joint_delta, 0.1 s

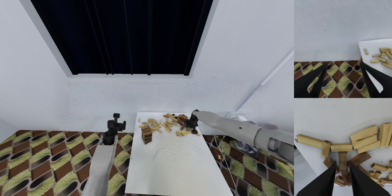R joints -63 -51 92 74 54 46 41, 636 -352 30, 10 -1 -99, 9 100 0, 34. L joints -8 10 4 -116 1 46 1, 581 303 187, 89 8 -46, 1 -99 -15, 89. Torso joints -485. Base. Camera 154 61 769, 79 1 -61, 1 -100 0

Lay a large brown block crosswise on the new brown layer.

R503503501495504499494501 B500500500
